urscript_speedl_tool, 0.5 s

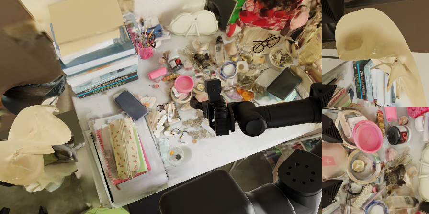R 181 946 312, -10 82 56, 98 0 18, 73. L -416 774 -83, -3 28 96, 100 -4 5, 108. Camera 991, 0 96 28, 100 0 0

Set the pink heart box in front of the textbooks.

speedl(in_tool([0.020, -0.006, -0.026, 0.01, 0.00, 0.00]), a=5) # right
rq_move(113) # right
speedl(in_tool([0.000, 0.000, 0.000, 0.00, 0.00, 0.00]), a=5) # left
rq_move(0) # left
